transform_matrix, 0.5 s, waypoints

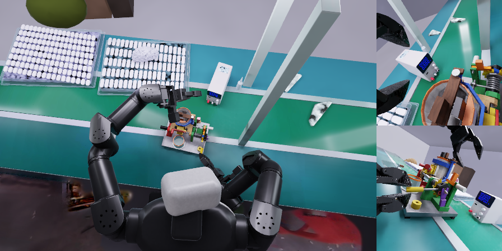R 348 -57 79, 78 59 -19, 11 -44 -89, 12. L 628 -11 232, 36 -62 -70, 7 76 -64, 75. Camera 49 -5 1389, 34 2 -94, 5 -100 0
right matrix: 0.612 0.112 0.783 0.348 -0.676 -0.439 0.592 -0.057 0.410 -0.892 -0.192 0.079; gripper: 0.012
left matrix: -0.930 0.065 0.363 0.628 -0.187 0.764 -0.618 -0.011 -0.317 -0.642 -0.698 0.232; gripper: 0.075

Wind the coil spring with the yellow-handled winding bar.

right matrix: 0.572 0.154 0.806 0.351 -0.663 -0.492 0.564 -0.058 0.484 -0.857 -0.179 0.072; gripper: 0.000
left matrix: -0.929 0.065 0.363 0.628 -0.188 0.764 -0.618 -0.011 -0.318 -0.642 -0.698 0.232; gripper: 0.076
